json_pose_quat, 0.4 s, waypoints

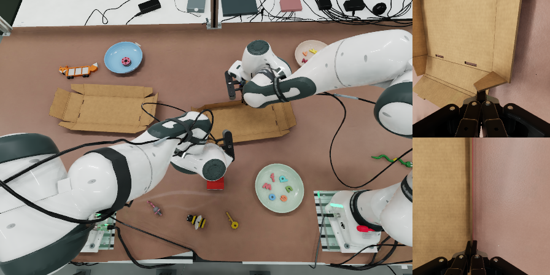R 484 -136 35, 0 0 -100, 99 12 0, 4. L 291 44 43, 54 7 -84, -83 -13 -55, 0. Camera -12 26 938, 33 2 -94, -1 -100 -2
{"right": {"position": [0.484, -0.136, 0.035], "rotation": [0.001, 0.663, 0.748, -0.001], "gripper": 0.004}, "left": {"position": [0.291, 0.044, 0.043], "rotation": [0.214, -0.727, 0.624, -0.191], "gripper": 0.000}}

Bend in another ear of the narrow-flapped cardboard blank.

{"right": {"position": [0.482, -0.137, 0.034], "rotation": [0.000, 0.664, 0.748, -0.002], "gripper": 0.000}, "left": {"position": [0.337, 0.054, 0.079], "rotation": [0.141, -0.736, 0.650, -0.126]}}
